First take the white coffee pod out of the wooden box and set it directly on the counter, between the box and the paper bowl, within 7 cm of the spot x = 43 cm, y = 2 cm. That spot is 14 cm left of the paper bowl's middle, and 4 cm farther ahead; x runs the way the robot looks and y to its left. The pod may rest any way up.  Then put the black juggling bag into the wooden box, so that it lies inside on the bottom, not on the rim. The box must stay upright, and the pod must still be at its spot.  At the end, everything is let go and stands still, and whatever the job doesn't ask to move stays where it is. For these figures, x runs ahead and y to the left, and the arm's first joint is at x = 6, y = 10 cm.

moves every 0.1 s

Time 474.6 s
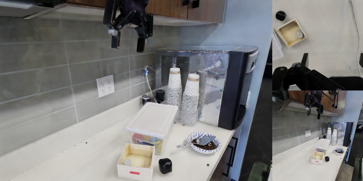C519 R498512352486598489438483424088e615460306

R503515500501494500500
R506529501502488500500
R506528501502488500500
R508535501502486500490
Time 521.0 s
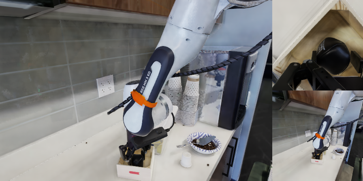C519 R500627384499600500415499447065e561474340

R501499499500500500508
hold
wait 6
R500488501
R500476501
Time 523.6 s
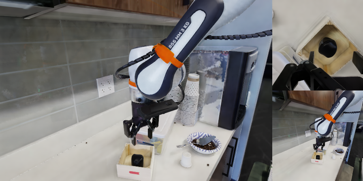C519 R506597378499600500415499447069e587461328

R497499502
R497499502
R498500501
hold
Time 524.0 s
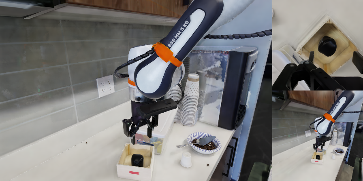C519 R506597378499600500415499447069e587461328

hold
hold
hold
hold
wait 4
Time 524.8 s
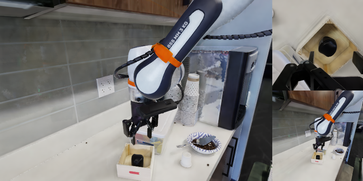C519 R506597378499600500415499447069e587461328

hold
hold
hold
hold
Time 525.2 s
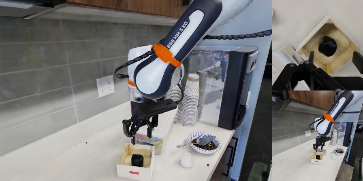C519 R506597378499600500415499447069e587461328

hold
hold
hold
hold
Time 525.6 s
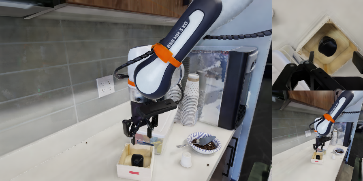C519 R506597378499600500415499447069e587461328

hold
hold
hold
hold
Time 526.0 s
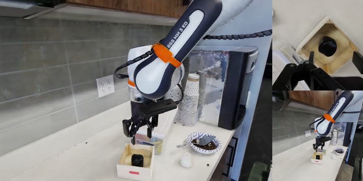C519 R506597378499600500415499447069e587461328

done
